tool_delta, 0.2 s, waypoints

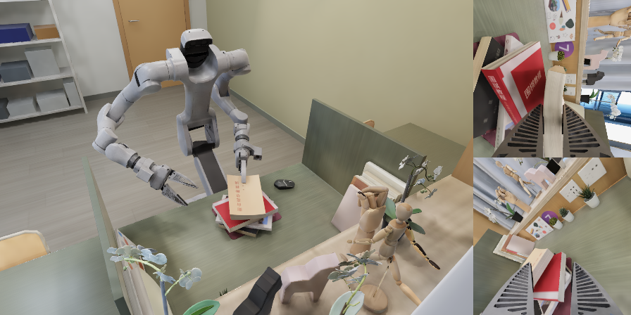R -185 756 843, 86 40 -31, -51 75 -43, 73. L 30 811 983, 0 28 -96, 4 -96 -28, 35. Base. Camera 948, 0 56 83, 100 0 0

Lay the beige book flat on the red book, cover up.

R500500500500500500501 L500486505500500500465 B500500500
